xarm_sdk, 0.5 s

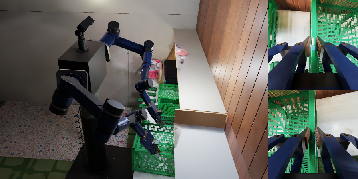R 472 -226 233, 51 13 -85, 3 -99 -13, 14. L 466 27 235, 52 -8 -85, 3 -99 12, 14. Base. Camera 526 -1206 1366, -17 81 -56, 98 20 0
right.set_servo_cartesian([471.8, -225.7, 232.6, -171.3, -30.4, -2.9])
right.set_gripper_position(160)
left.set_servo_cartesian([465.5, 27.0, 235.1, 172.2, -31.1, 6.0])
left.set_gripper_position(160)
base.move(0.0, 0.0, 0.0)

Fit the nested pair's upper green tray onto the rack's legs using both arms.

right.set_servo_cartesian([469.1, -224.1, 232.1, -171.2, -30.1, -3.4])
right.set_gripper_position(469)
left.set_servo_cartesian([463.1, 26.0, 234.6, 171.9, -30.8, 6.2])
left.set_gripper_position(468)
